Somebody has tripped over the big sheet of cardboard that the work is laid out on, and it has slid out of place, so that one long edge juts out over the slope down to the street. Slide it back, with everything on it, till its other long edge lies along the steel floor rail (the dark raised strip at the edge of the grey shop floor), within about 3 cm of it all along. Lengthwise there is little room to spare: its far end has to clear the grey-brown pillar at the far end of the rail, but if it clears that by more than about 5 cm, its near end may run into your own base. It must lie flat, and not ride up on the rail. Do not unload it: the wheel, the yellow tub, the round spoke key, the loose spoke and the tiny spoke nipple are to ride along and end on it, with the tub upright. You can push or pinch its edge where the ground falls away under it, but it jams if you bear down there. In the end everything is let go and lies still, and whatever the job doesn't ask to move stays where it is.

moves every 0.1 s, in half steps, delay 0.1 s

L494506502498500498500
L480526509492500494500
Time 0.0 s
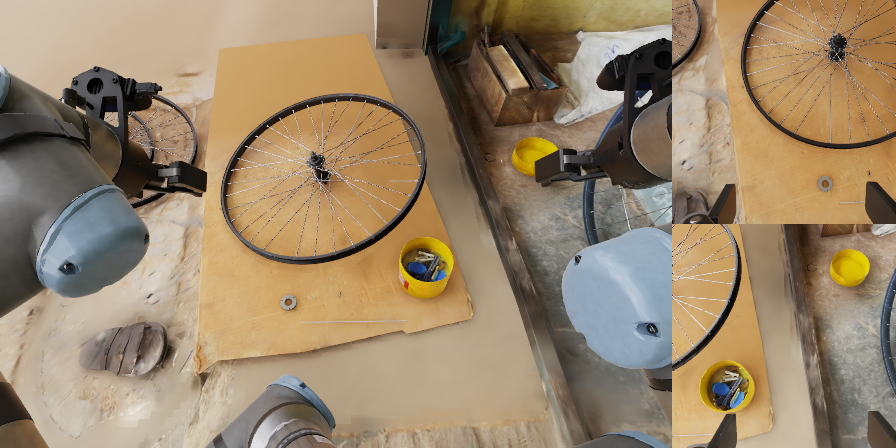C556 R578608340503588548600499496088 L435611343505589546600496495088

L457556521486502488500
L431594530477504477500
L405634536469506469500
L385672535463506457500
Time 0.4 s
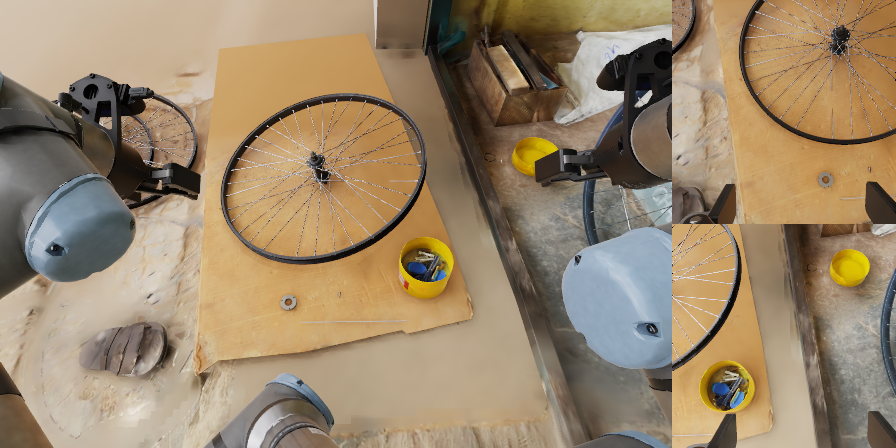C556 R578608340503588548600499496088 L431617345510591541599491495088

L373708527459508447500
L368736515458508437500
L400688505467506449500
L404702491470506441500
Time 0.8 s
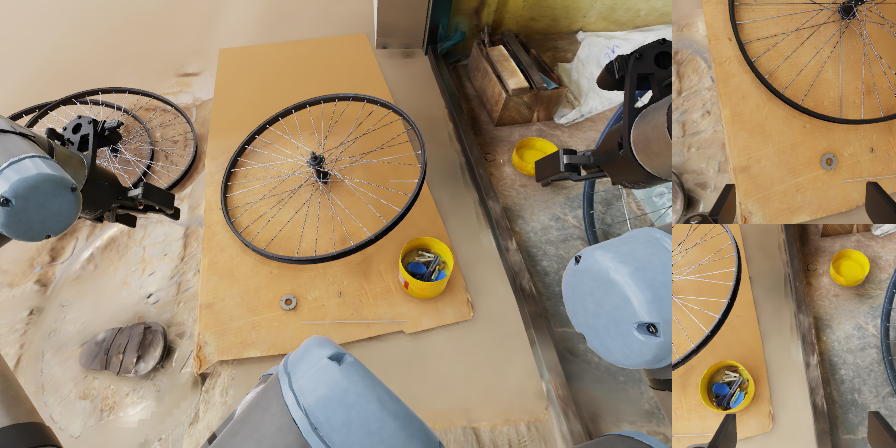C556 R578608340503588548600499496088 L416640349530592525595471495088

L413712478474504435500
L419736462474504425500
L439688464482502439500
L453694453484500434500
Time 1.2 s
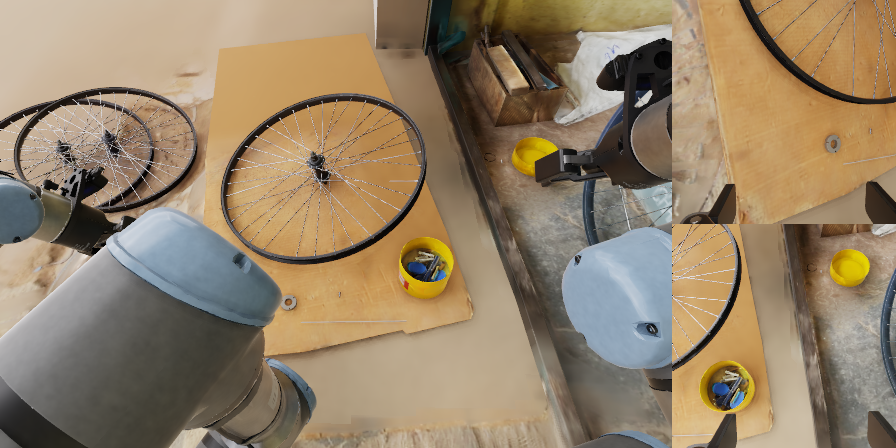C556 R578608340503588548600499496088 L405666347553584513584446499088

L467692445488498430500
L480696435492494426500
L492692432496492424500
L504676432498490426500
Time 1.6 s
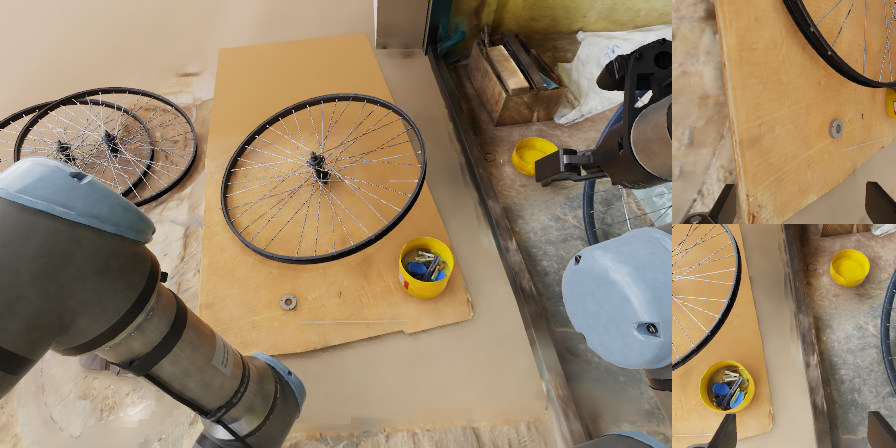C556 R578608340503588548600499496088 L400689340575566508566425503088

L514650438502490434500
L517618448503490446500
L515584462503492460500
L511554476503494474500
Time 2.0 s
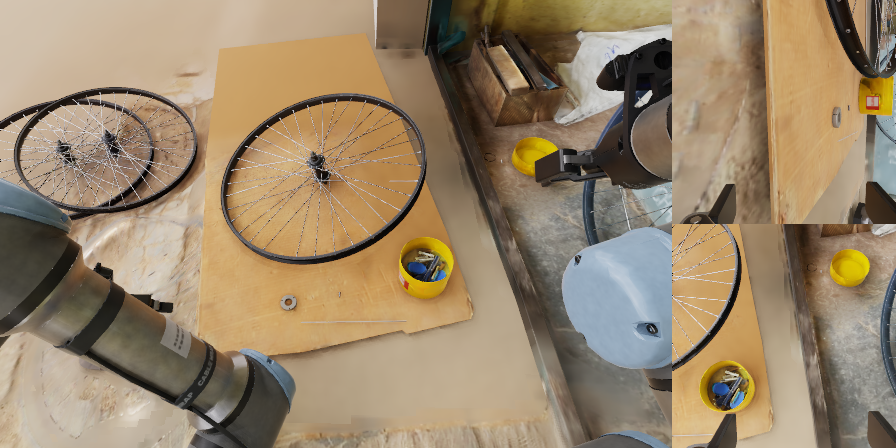C556 R578608340503588548600499496088 L401707333589544511544410505088

L506530488500496486500
L502516494500498492500
L500508498
hold
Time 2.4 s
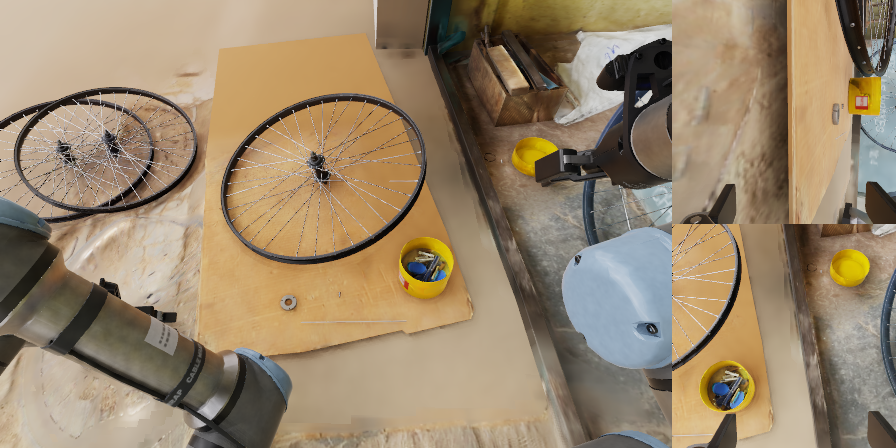C556 R578608340503588548600499496088 L403713331593534513534406505088

hold
hold
hold
hold
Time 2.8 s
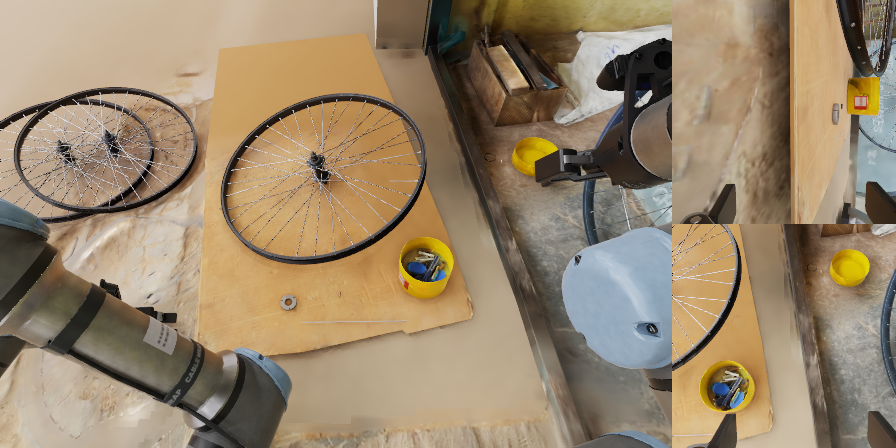C556 R578608340503588548600499496088 L403714330593534514533406505088

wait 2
L508502502500500502460
L516504502500500502460
L522506503500500502460
L526506503
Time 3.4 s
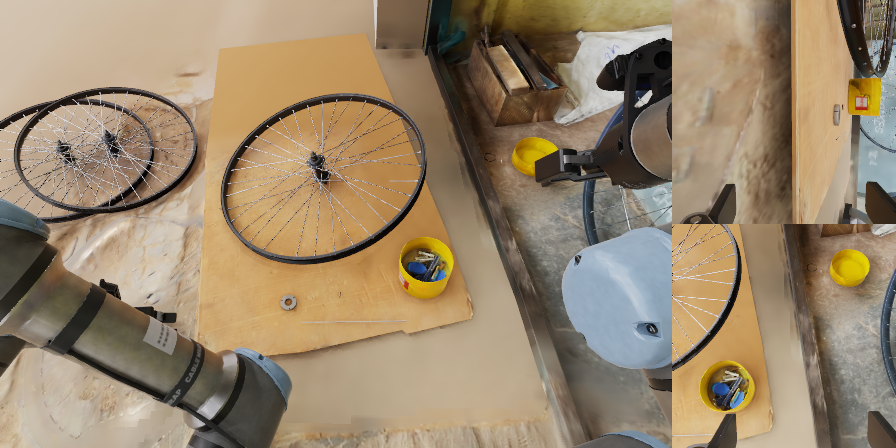C556 R578608340503588548600499496088 L403714331593534514534406505083

L528506503500500500460
L528506503500500500470
L528506503500500500485
L526506501500500500487
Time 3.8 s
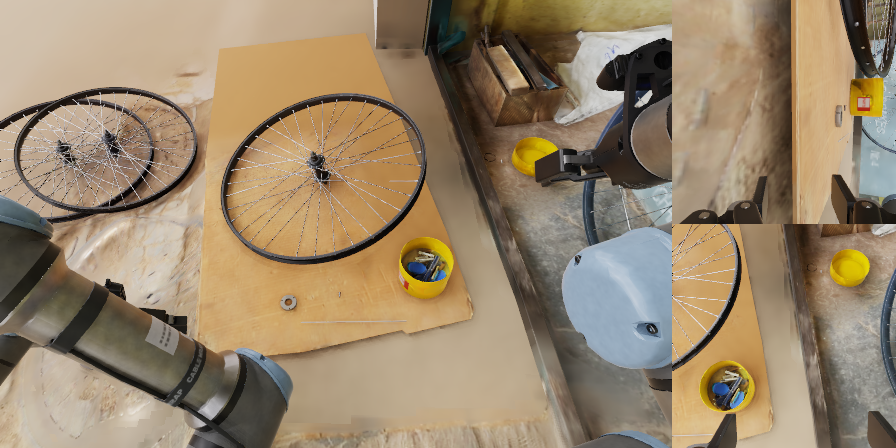C556 R578608340503588548600499496088 L405715331593535514534406505045

L524506501500500500493
L522506501
L520504501
L518504500
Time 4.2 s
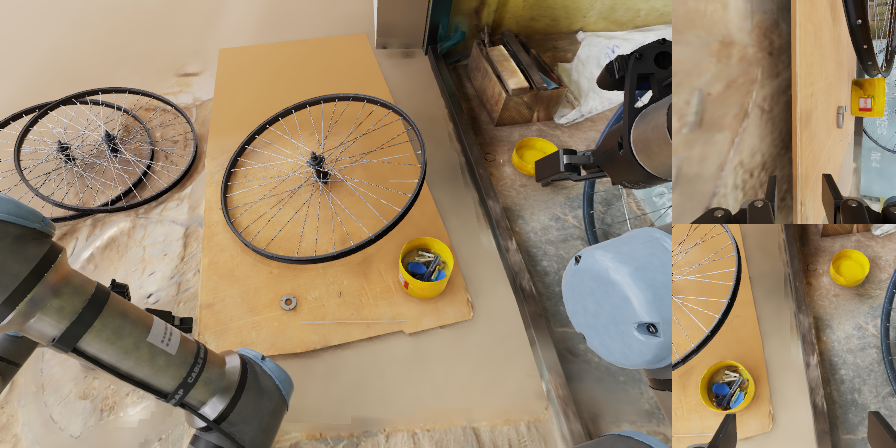C556 R578608340503588548600499496088 L408716332593535514534406505034

L518502500
L518502500
L516502500
L516502500
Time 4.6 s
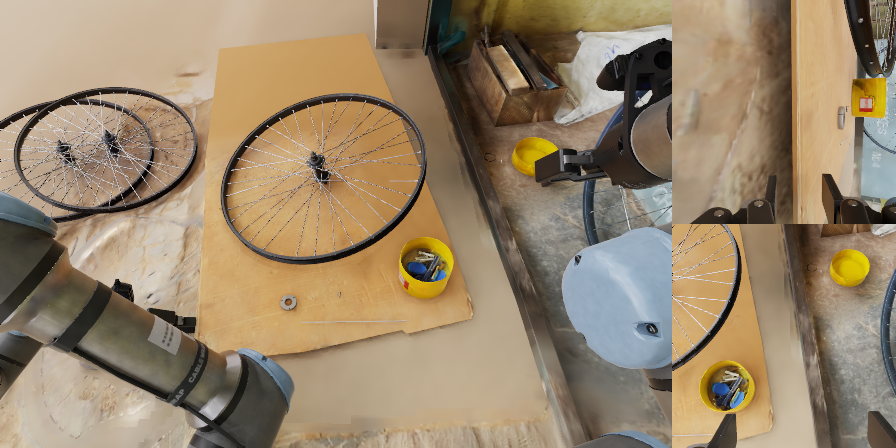C556 R578608340503588548600499496088 L409716332593535514534406505034

L514502500
L514502500
L514502500
L514502500
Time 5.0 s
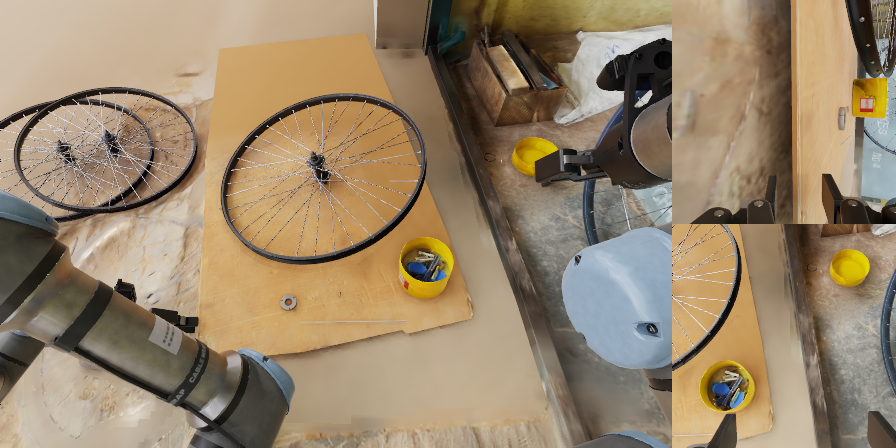C556 R578608340503588548600499496088 L410716332593535514534406505034

L512502500
L512502498
L512502498
L512502498
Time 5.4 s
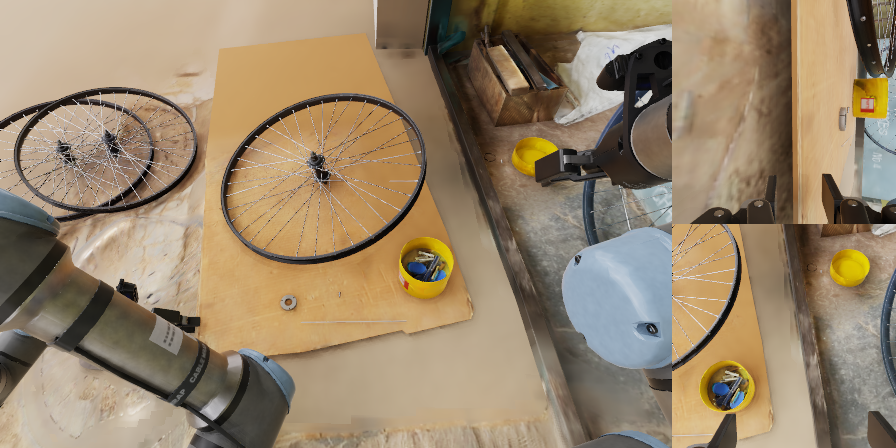C556 R578608340503588548600499496088 L411717332593535514534406505034

L514502500
L512502500
L510500500500500498466
L508500498500500498466
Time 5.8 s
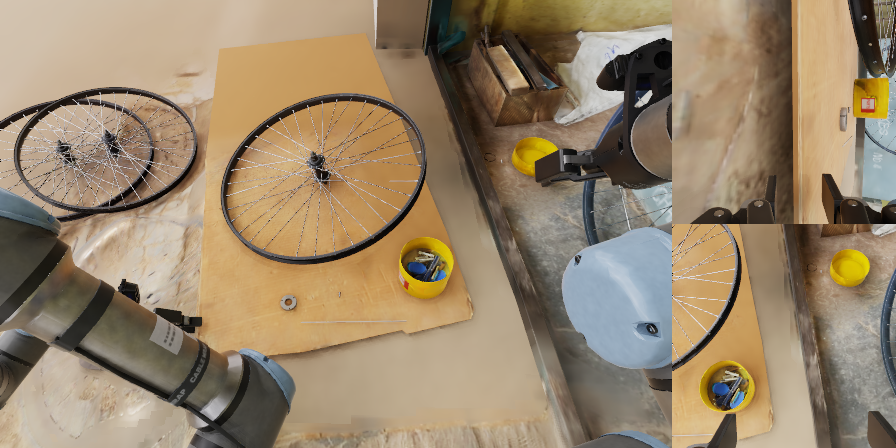C556 R578608340503588548600499496088 L412717332593535514534406505034

L508500498500500498466
L508500498
L508500498500500500475
L506500498500500500489
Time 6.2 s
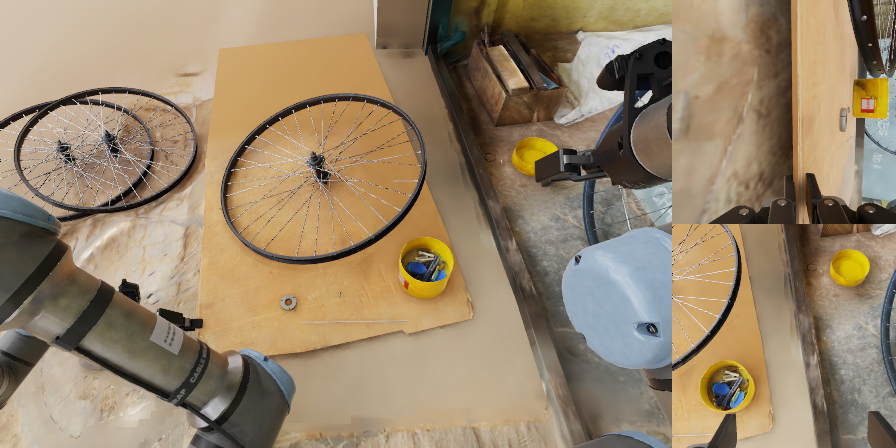C556 R578608340503588548600499496088 L412717332593534514534406505011

L506498498500500500491
L504498498500500500491
L504498498500500500491
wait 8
L500494496
L498490494
L492486486
L487484478
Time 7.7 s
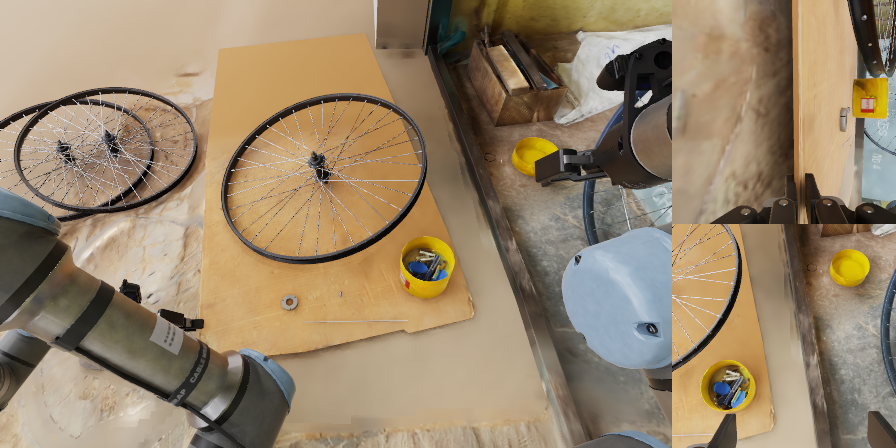C556 R578608340503588548600499496088 L413717332593534514534406505010

L479486467
L475490463
L471492459
L471494457
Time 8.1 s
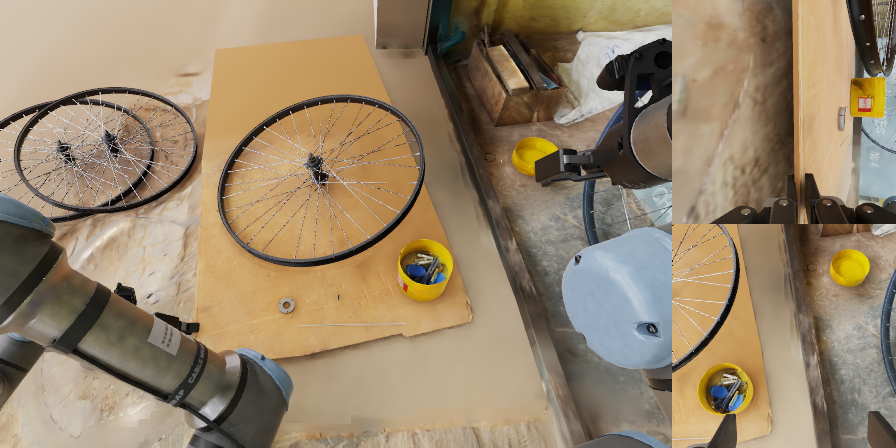C556 R578608340503588548600499496088 L411716329593534514534406505010

L475494463
L500500500
L500500500
L504500506
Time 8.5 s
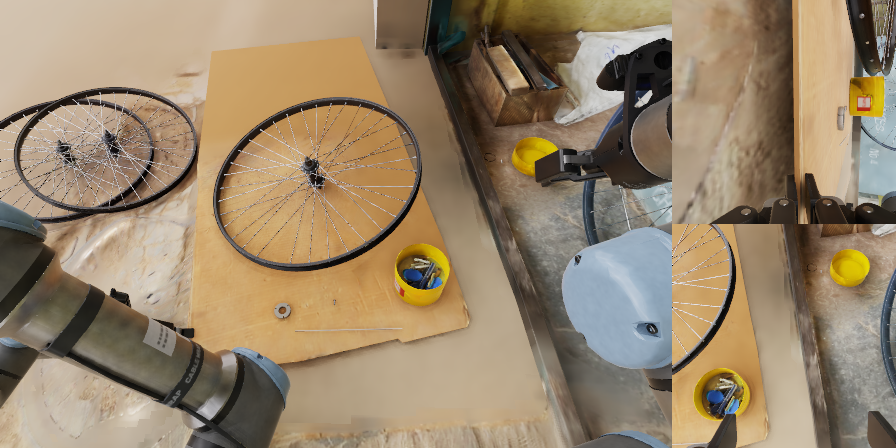C556 R578608340503588548600499496088 L409715326593534514533406505009

L504500506
L502498504
hold
hold
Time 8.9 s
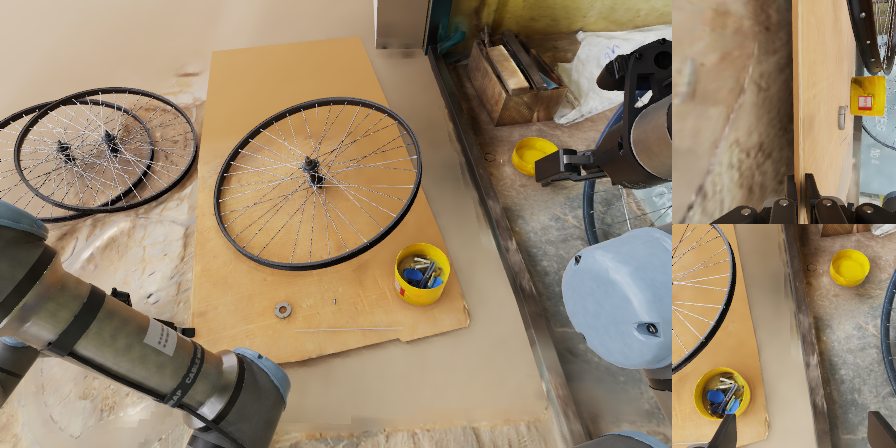C556 R578608340503588548600499496088 L409716327593534514534406505009

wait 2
L498498500
L496498496
L492498492
L488498486
L483498480
L479498473
L475498469
L471498465
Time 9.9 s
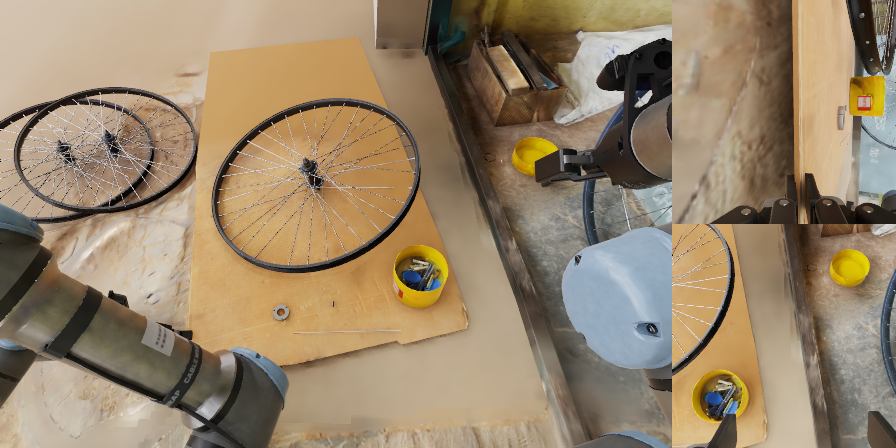C556 R578608340503588548600499496088 L408715325593534514533406505009

L500500500
L500500500
L504500508
L504500508
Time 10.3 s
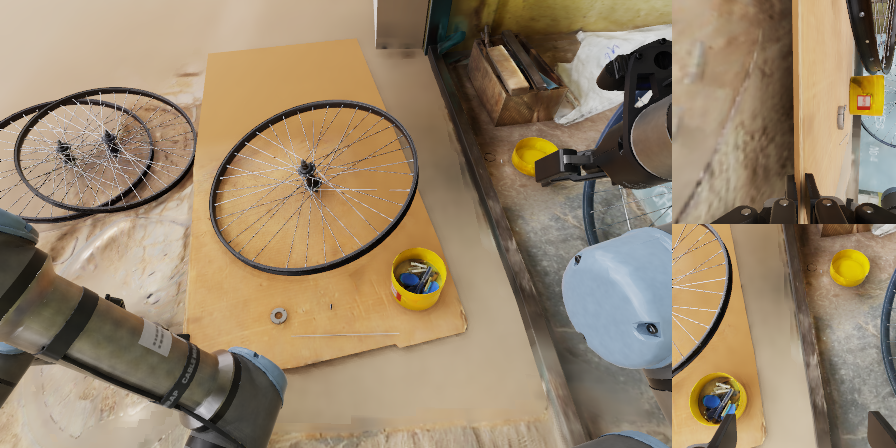C556 R578608340503588548600499496088 L407715323593534514533406505009

L504498506
L502498504
L502498504
hold
L500494502
L500492500
L498488498
L496486494
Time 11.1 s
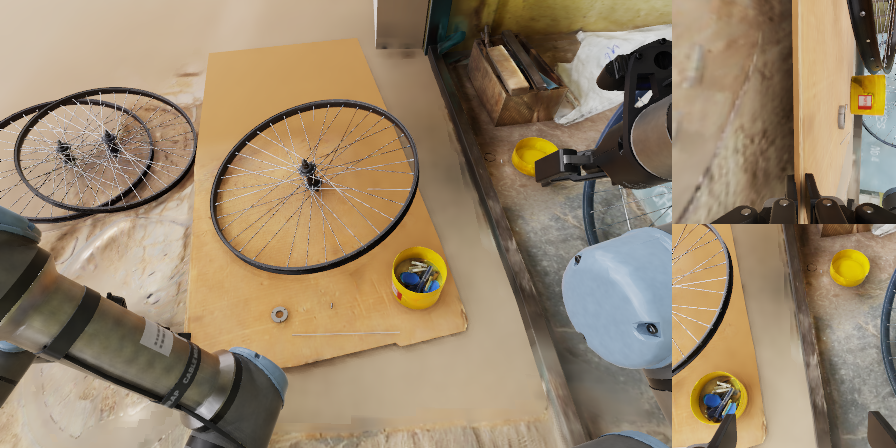C556 R578608340503588548600499496088 L408715324593534514534406505009

L492484492
L490484488
L488488486
L486490484
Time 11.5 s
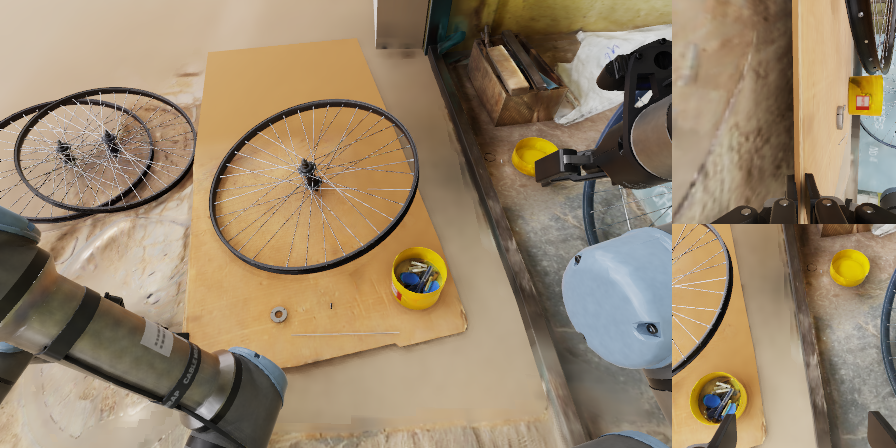C556 R578608340503588548600499496088 L407714323593534514533406505009

L484494484
L484496484
L482496484
L482498484
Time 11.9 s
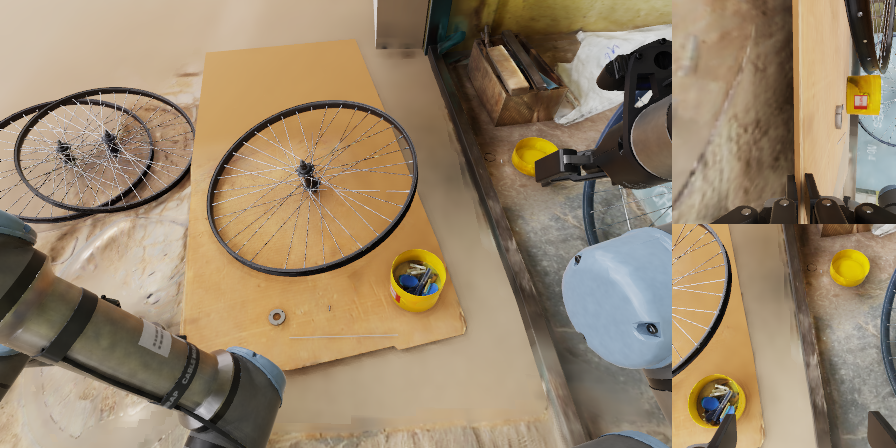C556 R578608340503588548600499496088 L407713322593533514533406505009

L480498483
L480498483
L480498483
L480498483
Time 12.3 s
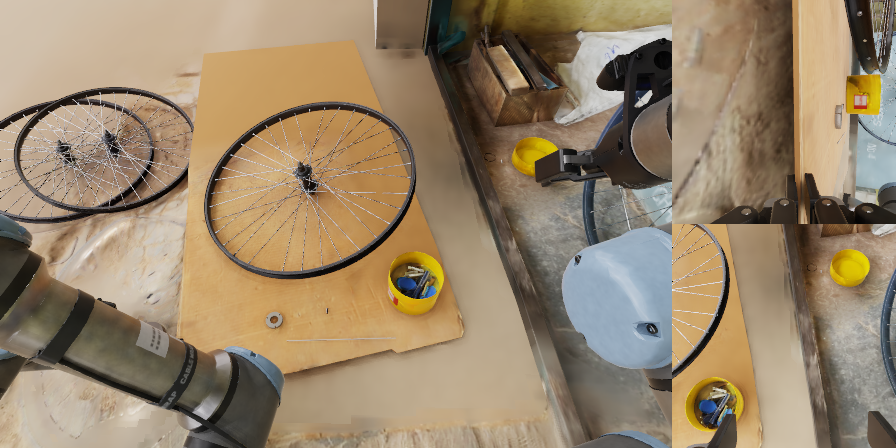C556 R578608340503588548600499496088 L405713319593533514533406505009

L480498483
L480500483
L480500483
L480500481
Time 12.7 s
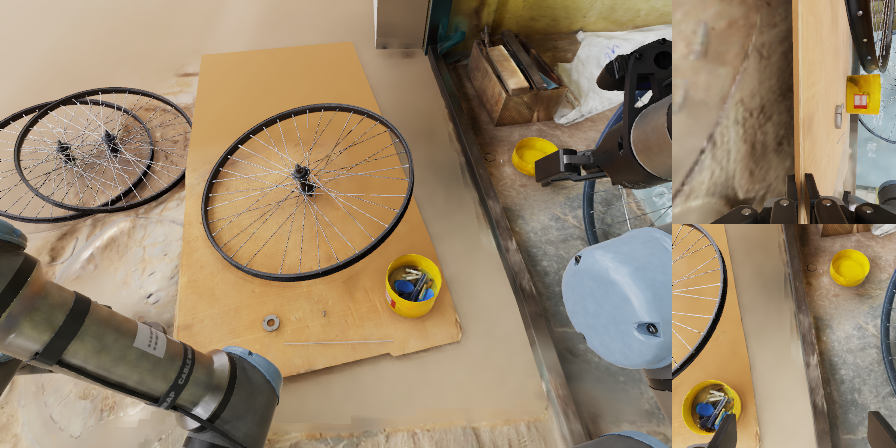C556 R578608340503588548600499496088 L404713318593534514533406505009

L480500481
L480500481
L480500483
L480500483
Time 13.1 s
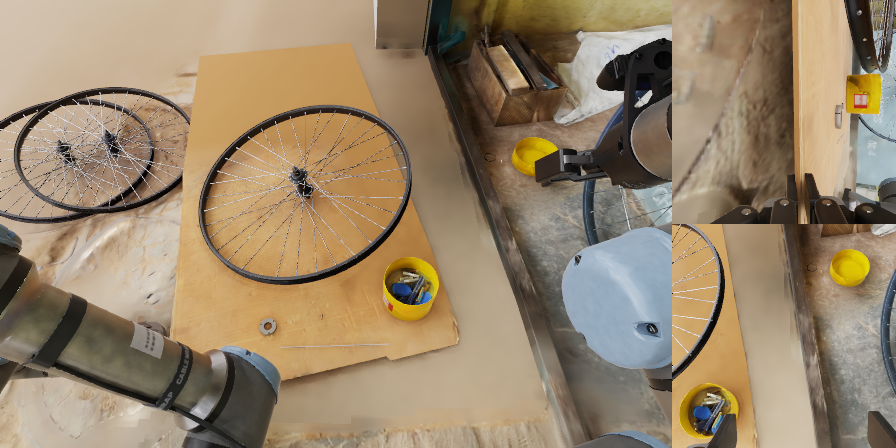C556 R578608340503588548600499496088 L402713316593534514533406505009

L480500483
L480500483
L482500482
L482500482
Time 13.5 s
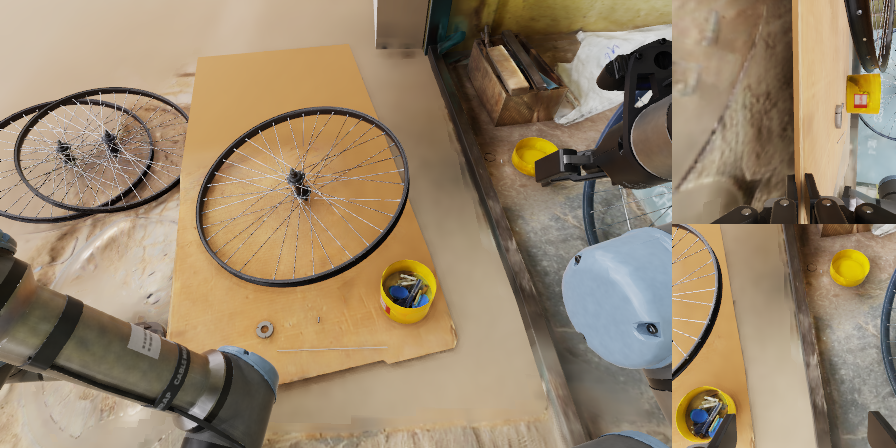C556 R578608340503588548600499496088 L400713314593534514533406505009

L482500482
L480500481
L480500483
L480500483
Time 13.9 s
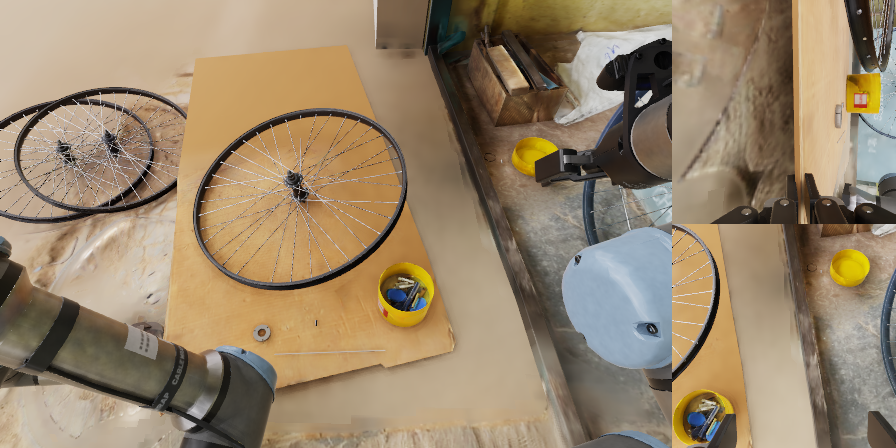C556 R578608340503588548600499496088 L399713312593534514533406505009

L480500483
L480500481
L480500481
L482500482
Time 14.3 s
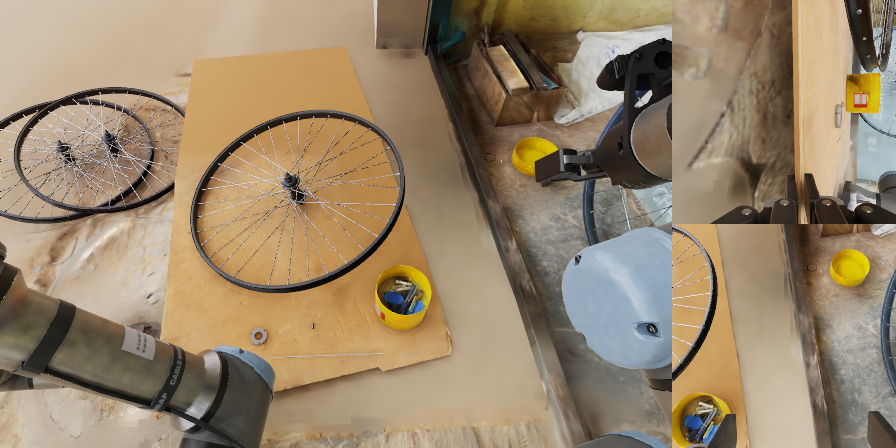C556 R578608340503588548600499496088 L397713310593534514533406505009

L482500482
L482500482
L480500481
L480500483
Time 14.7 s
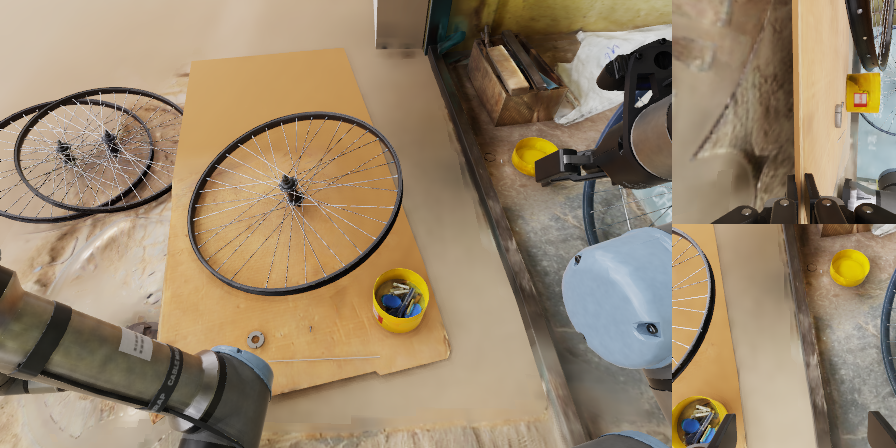C556 R578608340503588548600499496088 L396713308593534514533406505009

L480500483
L480500483
L480500481
L480498481
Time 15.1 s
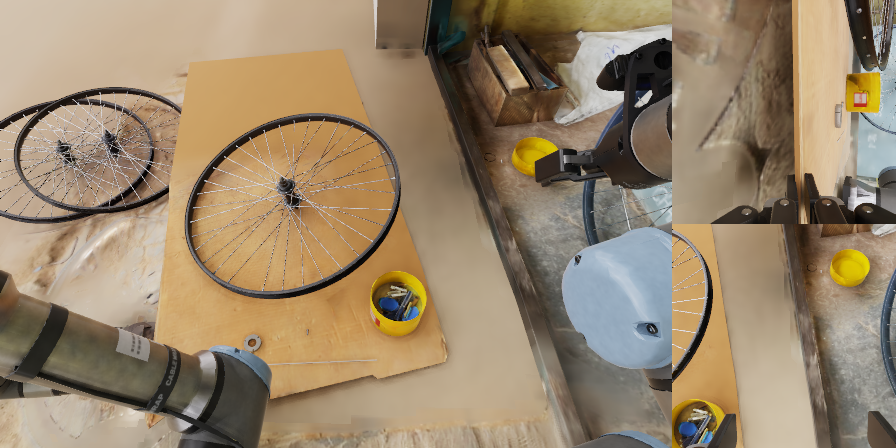C556 R578608340503588548600499496088 L394713306593534514533406505009

L482498482
L482500482
L482500482
L480500481
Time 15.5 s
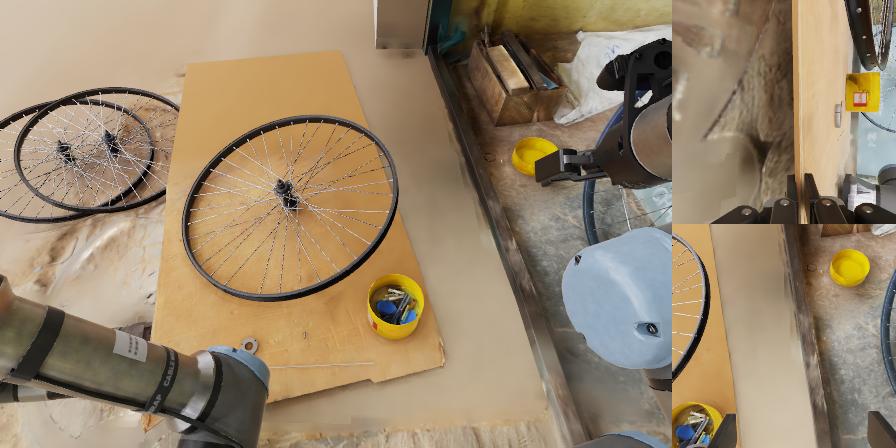C556 R578608340503588548600499496088 L393713304593534514533406505009

L480500481
L480500481
L480500481
L480500481
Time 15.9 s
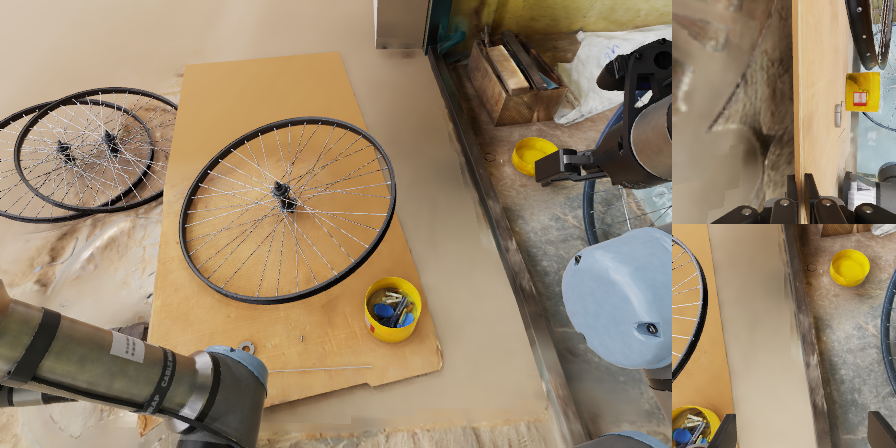C556 R578608340503588548600499496088 L391713302593534514533406505009

L482500484
L482500484
L484500486
L484500486
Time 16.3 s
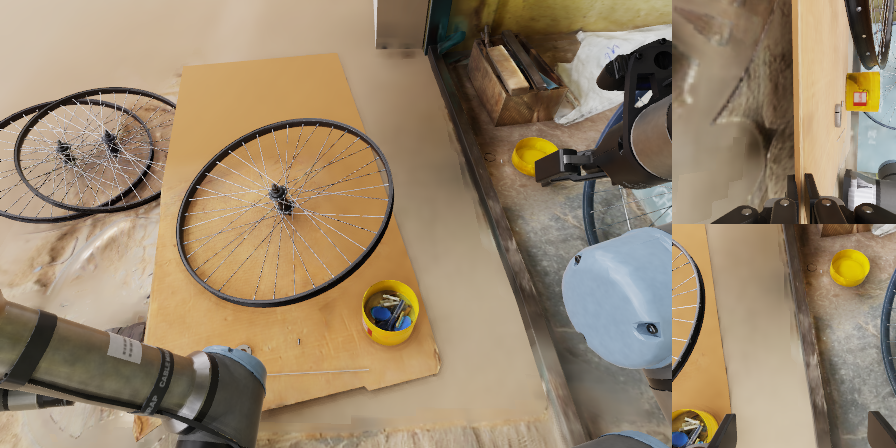C556 R578608340503588548600499496088 L390713301593534514533406505009

L486500488
L486500488
L486500488
L486500488
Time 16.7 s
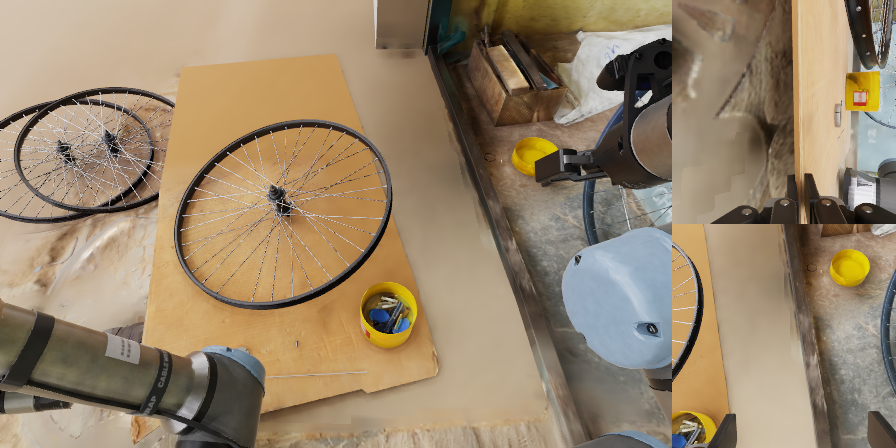C556 R578608340503588548600499496088 L389713299593534514533406505009

L486500490
L486500490
L488500492
L490498492
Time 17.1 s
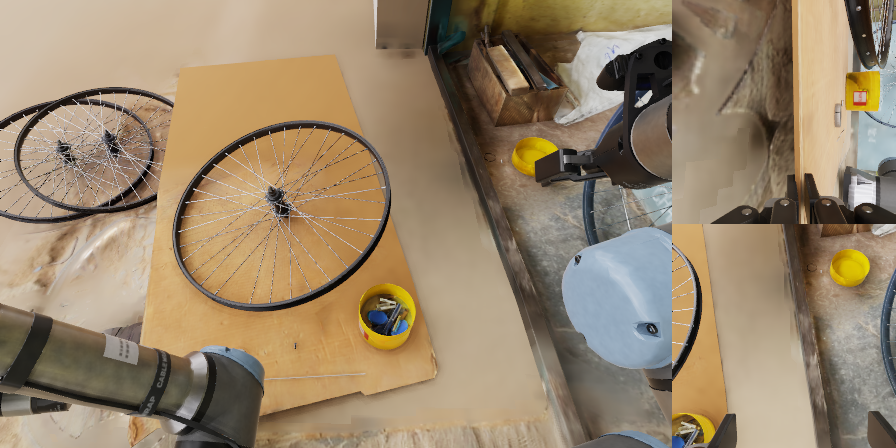C556 R578608340503588548600499496088 L388713298593534514533406505009

L490498492
L490500492
L488500492
L488500492
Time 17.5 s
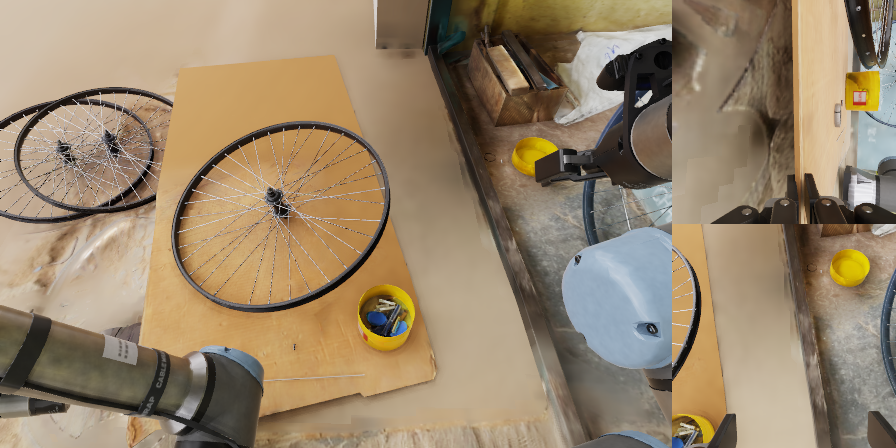C556 R578608340503588548600499496088 L387713298593534514533406505009

L488500492
L488500492
L488500492
L490500492
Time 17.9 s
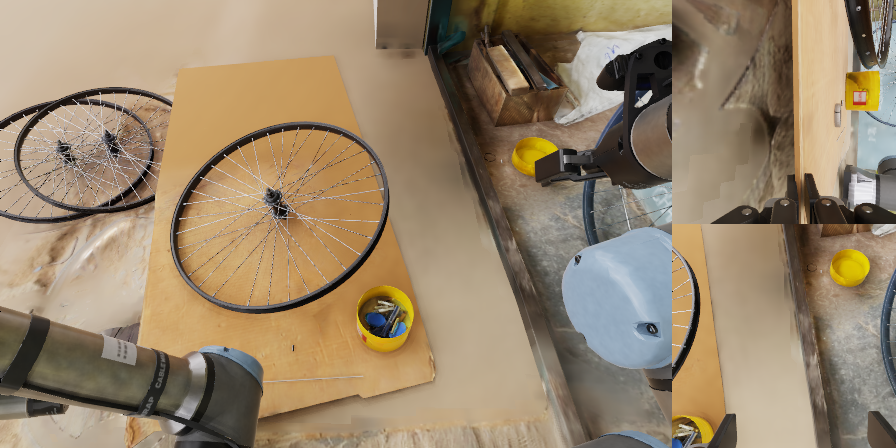C556 R578608340503588548600499496088 L387713297593534514533406505009

L490500492
L490500494
L492500494
L492500496
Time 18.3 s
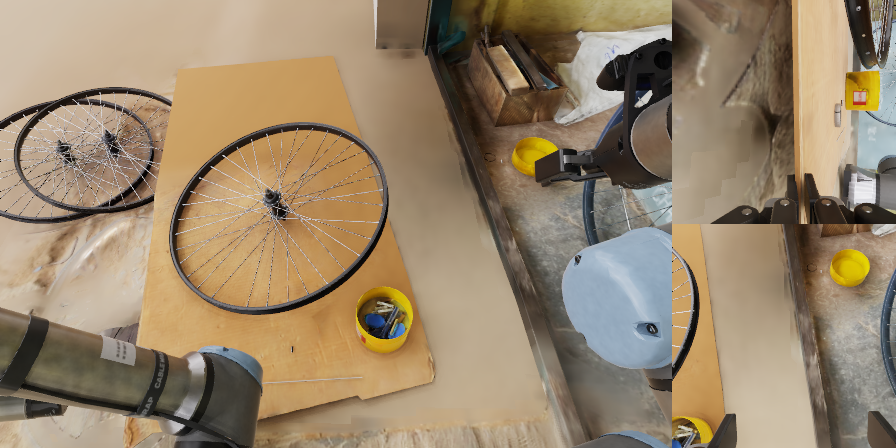C556 R578608340503588548600499496088 L386713296593534514533406505009

L494500496
L494500498
L494500498
L494500498
L494500498
L494500498
L496508500
L498518502
L500526504
L502530506
L502526506
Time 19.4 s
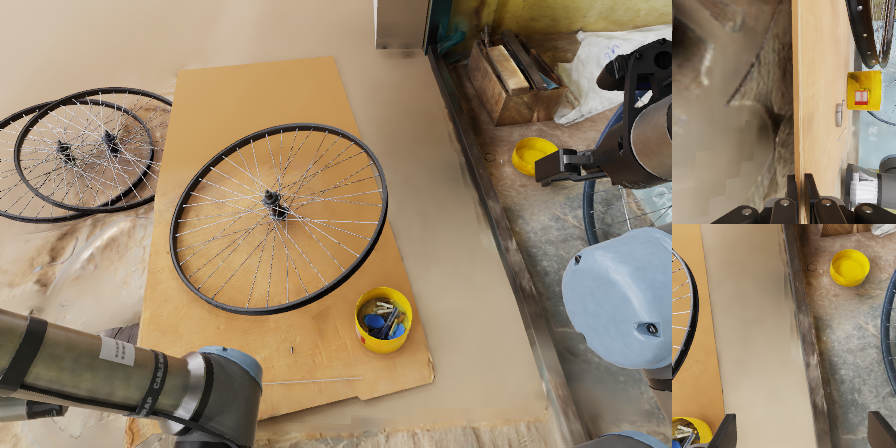C556 R578608340503588548600499496088 L386715296593534514533406505009

L504520506
L504512504500498498531
L504506504500498498531
L504504504500498498531
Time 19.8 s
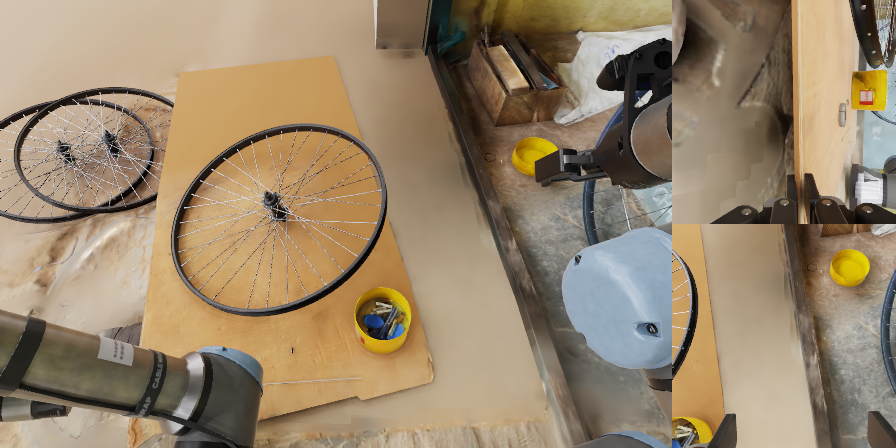C556 R578608340503588548600499496088 L386717296593534514534406505009

L504502504500500498531
L502500500500500500524
L502500500500500500510
hold
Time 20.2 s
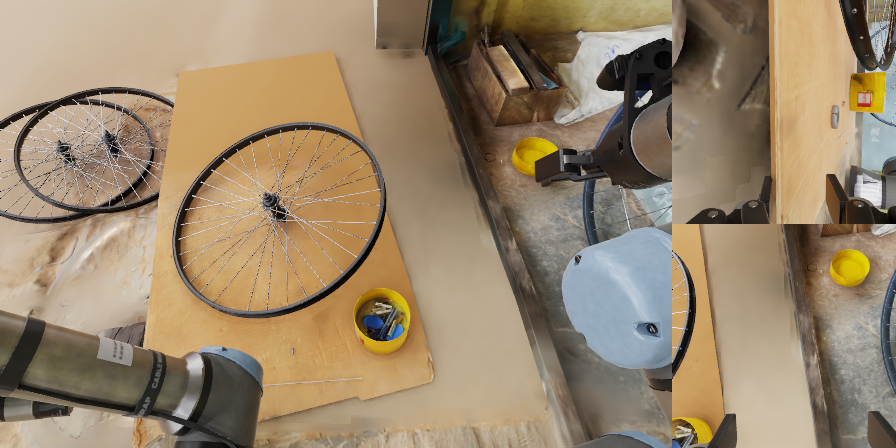C556 R578608340503588548600499496088 L386718297593534515533406505040

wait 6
L488496498
L476492495
L472490495
L464488495
